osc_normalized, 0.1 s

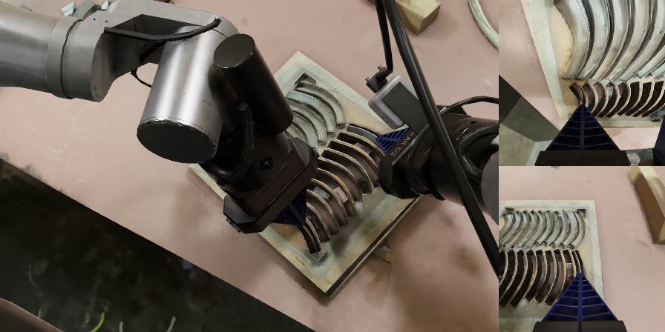R 456 -88 31, 24 67 -70, 94 -34 0, 2. L 320 -30 35, -8 -23 -97, 94 -33 0, 2. Camera 203 -162 698, 22 31 -93, 41 -89 -20

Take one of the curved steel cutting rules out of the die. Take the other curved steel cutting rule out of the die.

[0.004, 0.000, 0.014, 0.000, 0.000, 0.000, 1.00, 0.002, 0.000, 0.017, 0.000, 0.000, 0.000, 1.00]
